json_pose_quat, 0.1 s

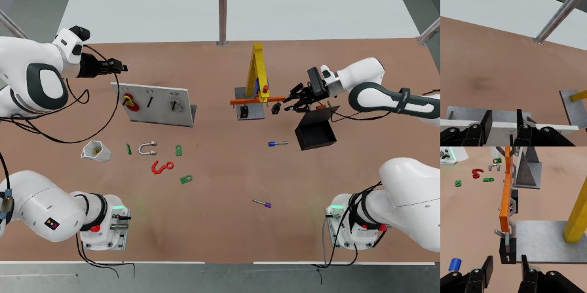R 448 -276 142, -7 79 -61, 100 8 -1, 41. L 491 396 333, 54 -40 -74, -11 -91 41, 35. Camera -53 19 935, 36 1 -93, -1 -100 -1
{"right": {"position": [0.448, -0.276, 0.142], "rotation": [0.326, -0.612, -0.657, -0.297], "gripper": 0.041}, "left": {"position": [0.491, 0.396, 0.333], "rotation": [0.216, 0.933, 0.009, 0.287], "gripper": 0.035}}

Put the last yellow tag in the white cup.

{"right": {"rotation": [0.326, -0.611, -0.658, -0.296]}, "left": {"position": [0.461, 0.388, 0.303], "rotation": [0.184, 0.956, -0.023, 0.227], "gripper": 0.036}}
